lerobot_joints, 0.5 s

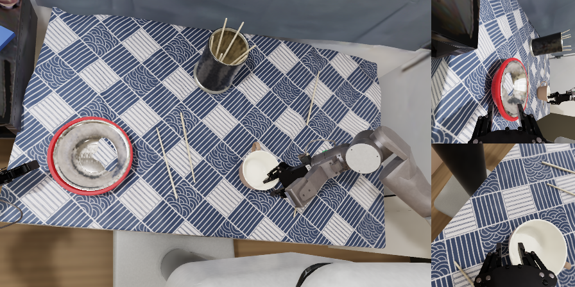R joints 25 75 -48 -123 5 3 70, 229 -175 61, -18 45 -88, 86 50 8, 29. L joints 69 61 -47 -99 -93 52 -39, 282 388 95, 48 -70 -53, 5 -58 81, 43. Camera 152 181 840, 23 -26 -94, -6 -97 25
{"right_j1.pos": 25.0, "right_j2.pos": 74.8, "right_j3.pos": -48.3, "right_j4.pos": -122.6, "right_j5.pos": 5.4, "right_j6.pos": 3.4, "right_j7.pos": 69.6, "right_grip.pos": 42, "left_j1.pos": 68.7, "left_j2.pos": 60.9, "left_j3.pos": -47.5, "left_j4.pos": -99.5, "left_j5.pos": -92.6, "left_j6.pos": 52.4, "left_j7.pos": -39.3, "left_grip.pos": 61}

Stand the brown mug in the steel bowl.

{"right_j1.pos": 27.0, "right_j2.pos": 75.5, "right_j3.pos": -51.7, "right_j4.pos": -122.5, "right_j5.pos": 5.9, "right_j6.pos": 2.7, "right_j7.pos": 67.7, "right_grip.pos": 0, "left_j1.pos": 68.7, "left_j2.pos": 60.9, "left_j3.pos": -47.5, "left_j4.pos": -99.5, "left_j5.pos": -92.6, "left_j6.pos": 52.4, "left_j7.pos": -39.3, "left_grip.pos": 61}
